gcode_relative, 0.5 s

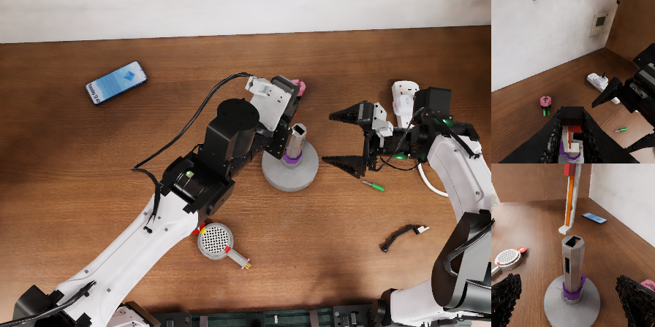R 345 -151 204, 25 93 -26, 97 -26 0, 88. L 365 -59 304, 69 -64 -34, -66 -75 8, 20. Camera 33 24 906, 35 0 -94, -4 -100 -1

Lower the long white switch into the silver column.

T1 G91 G1 X0.0 Y0.0 Z0.0 A0.0 B0.0 C0.0 S87.7
T2 G91 G1 X2.3 Y-9.8 Z-4.2 A0.4 B-2.2 C-1.6 S7.1
